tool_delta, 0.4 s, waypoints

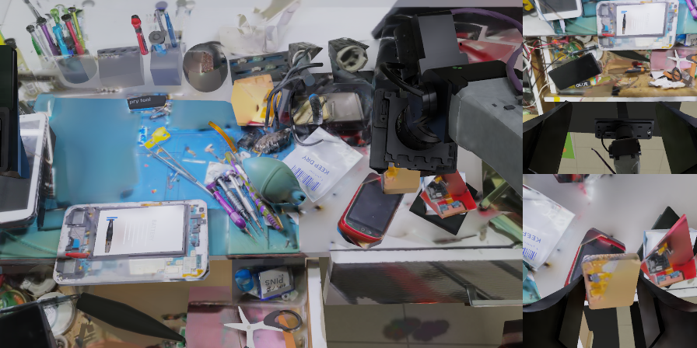R 174 626 417, 3 89 45, 99 2 -10, 52. L -274 397 273, -1 88 47, 100 1 0, 87. Camera 721, -3 84 54, 100 3 0

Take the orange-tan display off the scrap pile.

R469470512494499505481 L500500500
